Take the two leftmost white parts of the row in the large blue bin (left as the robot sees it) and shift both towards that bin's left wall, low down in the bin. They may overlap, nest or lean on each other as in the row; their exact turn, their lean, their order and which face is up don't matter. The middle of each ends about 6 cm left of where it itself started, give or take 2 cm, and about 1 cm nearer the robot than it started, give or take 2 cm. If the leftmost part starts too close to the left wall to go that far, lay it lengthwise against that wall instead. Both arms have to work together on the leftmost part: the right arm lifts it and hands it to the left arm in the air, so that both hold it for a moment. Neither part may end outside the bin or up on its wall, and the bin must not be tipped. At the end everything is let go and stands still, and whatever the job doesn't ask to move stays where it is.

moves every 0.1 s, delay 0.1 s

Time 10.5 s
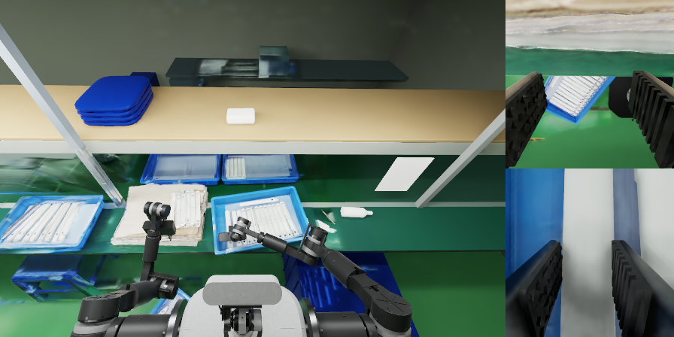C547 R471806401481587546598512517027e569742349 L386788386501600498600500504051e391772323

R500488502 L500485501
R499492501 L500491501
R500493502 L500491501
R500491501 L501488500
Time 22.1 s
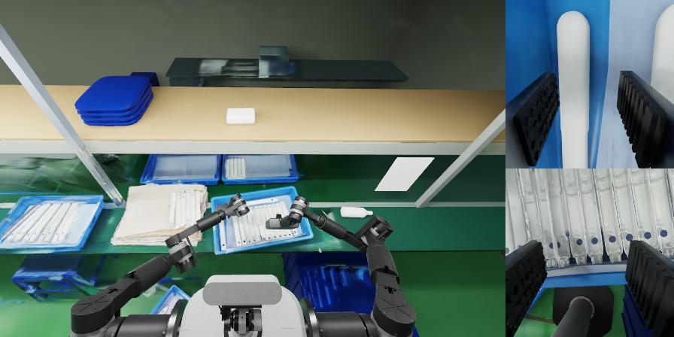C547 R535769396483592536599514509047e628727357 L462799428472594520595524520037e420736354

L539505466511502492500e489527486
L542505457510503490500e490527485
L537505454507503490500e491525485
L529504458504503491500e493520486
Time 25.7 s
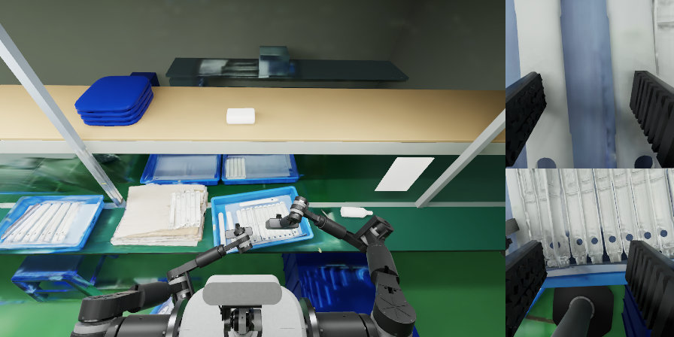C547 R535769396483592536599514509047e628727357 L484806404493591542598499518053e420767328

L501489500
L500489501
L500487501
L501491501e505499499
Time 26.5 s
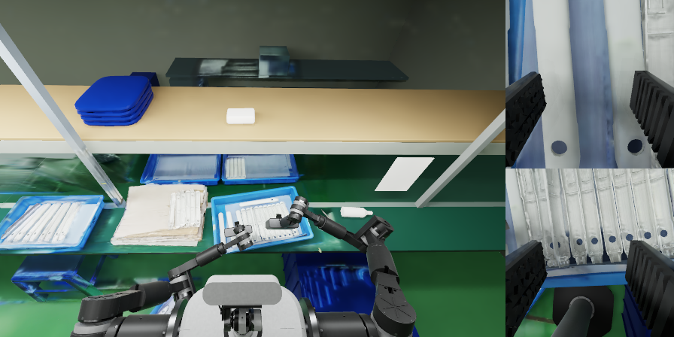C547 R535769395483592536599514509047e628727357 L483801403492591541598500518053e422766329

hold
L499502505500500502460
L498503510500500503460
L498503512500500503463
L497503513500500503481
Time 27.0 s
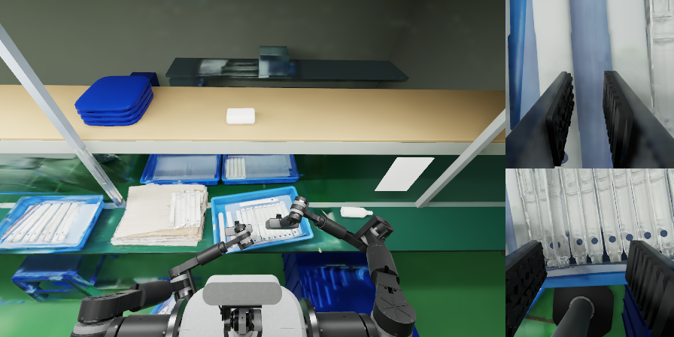C547 R535769395483592536599514509047e628727357 L482802405490591541598503518011e422765330

L497503513499500503500
L498502513
L498502513500500503500
L497503512500500504500
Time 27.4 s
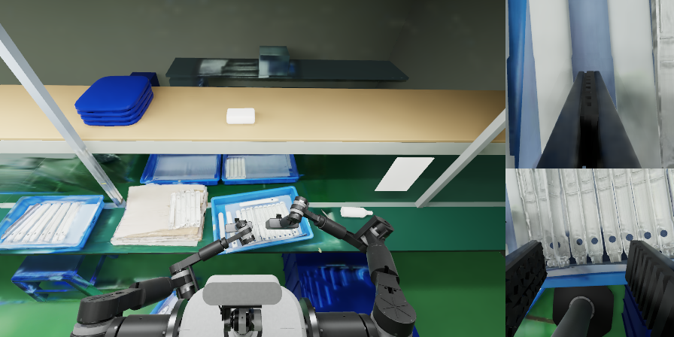C547 R535769395483592536599514509047e628727357 L481804411486591540598507518000e423761333

L499505507
L500508502
L499510500
L498511500
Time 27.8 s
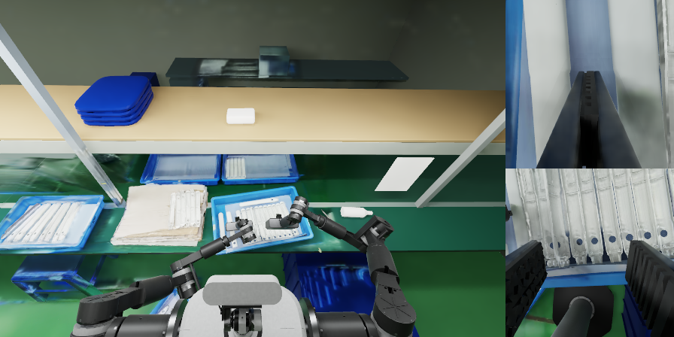C547 R535769395483592536599514509047e628727357 L481806413485590540598509518000e424760334

L495507499
L492502498
L490501499
L490501498
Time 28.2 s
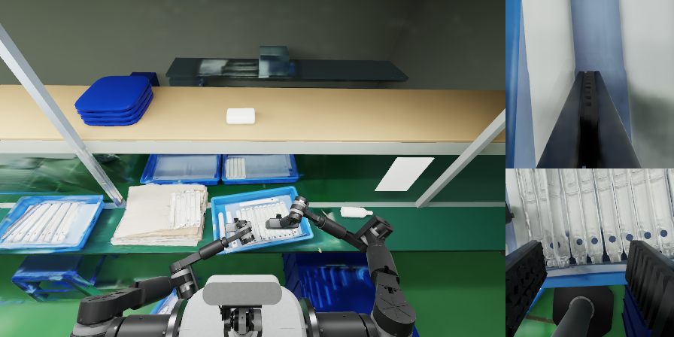C547 R535769395483592536599514509047e628727357 L479808413485590540598509518000e423761334

L490501498
L489501499
L489501499
L489500498
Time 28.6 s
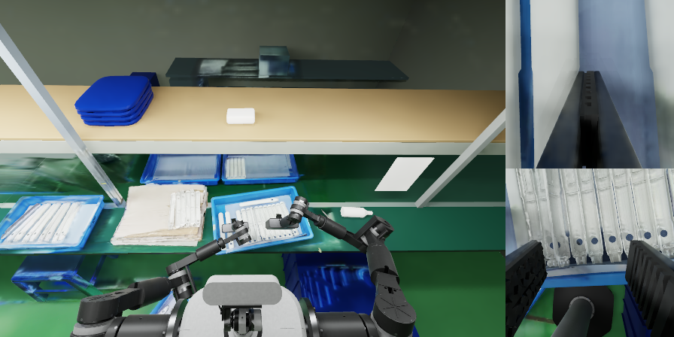C547 R535769395483592536599514509047e628727357 L475808412485590540598509518000e419763333

L495499499
L500499500
L503493501
L503488501
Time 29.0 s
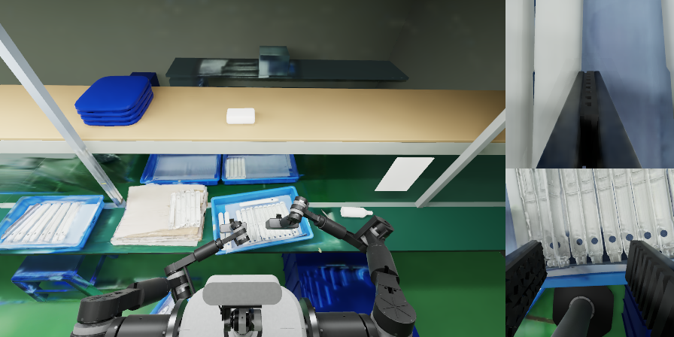C547 R535769395483592536599514509047e628727357 L473808412484590540598509518000e417764332

L503485501
L502487501
L501487501500500499540
L501486500500500499540
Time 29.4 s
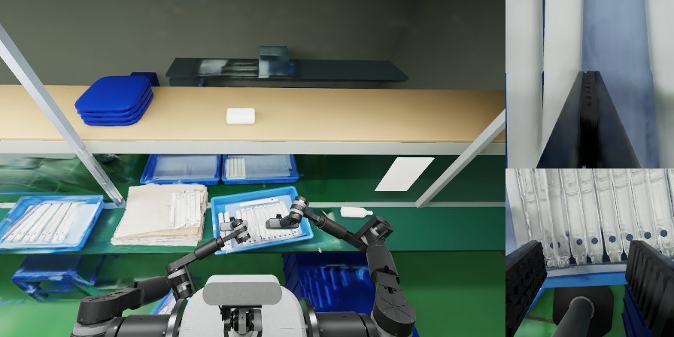C547 R535769395483592536599514509047e628727357 L473803412484590540598509518000e419762334

L501485501500500500540
L501489501500500500521
L500495501501500500506
hold
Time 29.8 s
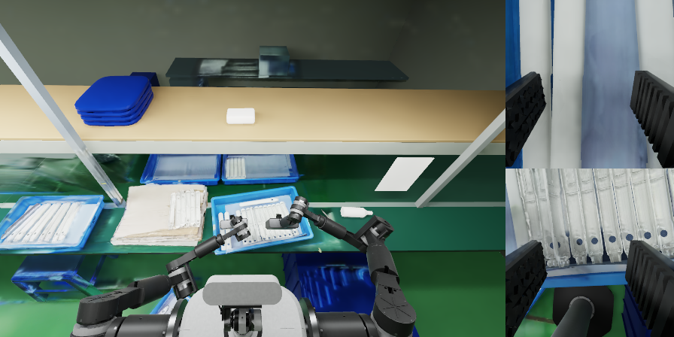C547 R535769395483592536599514509047e628727357 L473798412484591539598509518054e419761335

hold
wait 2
L500491500500499498500e495496506
L499469497501498495500e482486519
L494448492502499494500e468474532
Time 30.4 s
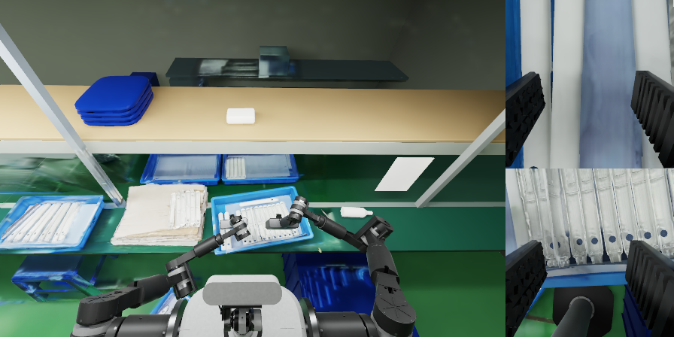C547 R535769395483592536599514509047e628727357 L474795411487591539598506519055e417759337

L487440485503500495500e460466537
L482447482502501498500e462465534
L486466487e475475522
L493485497e489489509
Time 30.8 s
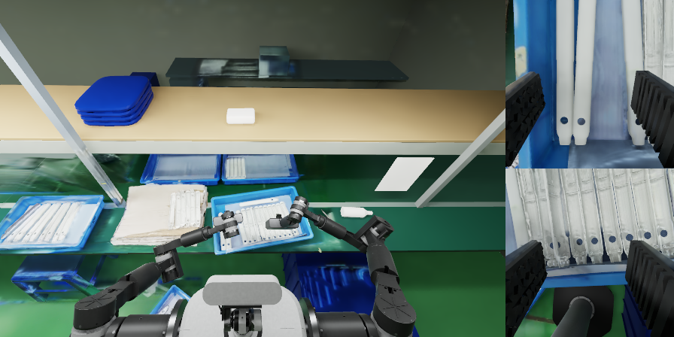C547 R535769395483592536599514509047e628727357 L470774404492591540598500520055e404748349

L498496501
hold
hold
hold
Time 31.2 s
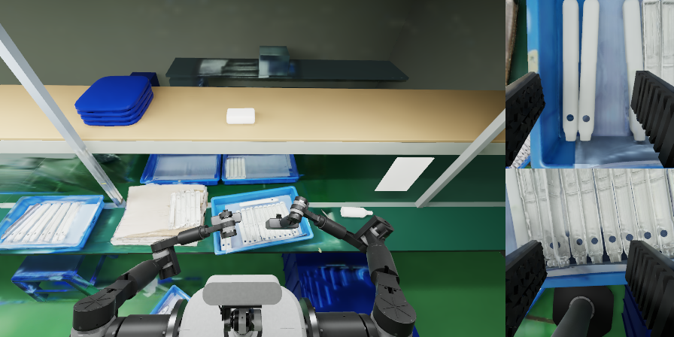C547 R535769395483592536599514509047e628727357 L469771403492591541598500519055e402745351

hold
hold
hold
hold
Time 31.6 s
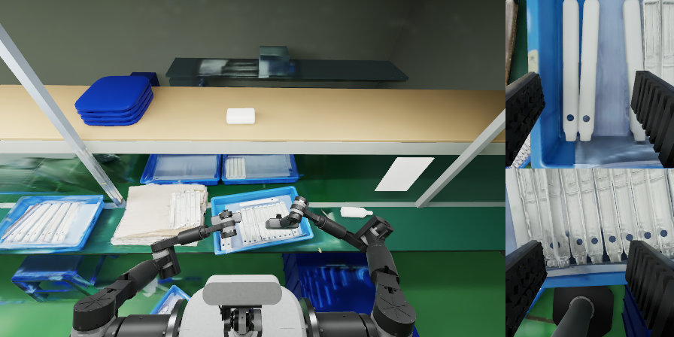C547 R535769395483592536599514509047e628727357 L469771403492591541598500519055e402745351

hold
hold
hold
hold
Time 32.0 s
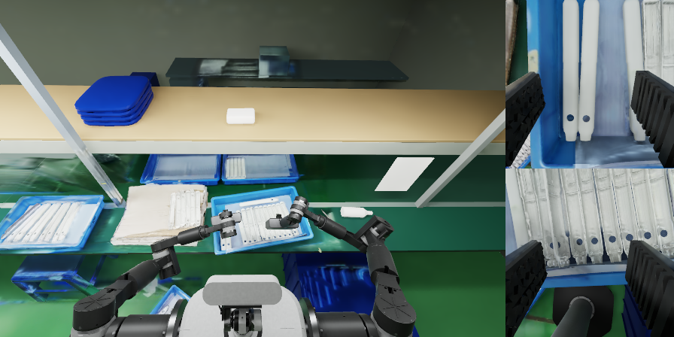C547 R535769395483592536599514509047e628727357 L469771403492591541598500519055e402745351

hold
hold
hold
hold
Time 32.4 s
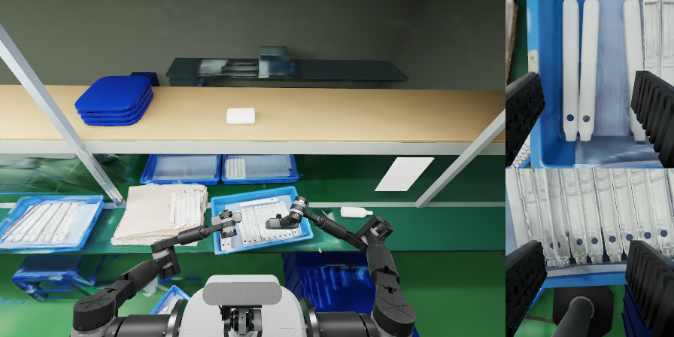C547 R535769395483592536599514509047e628727357 L469771403492591541598500519055e402745351

done
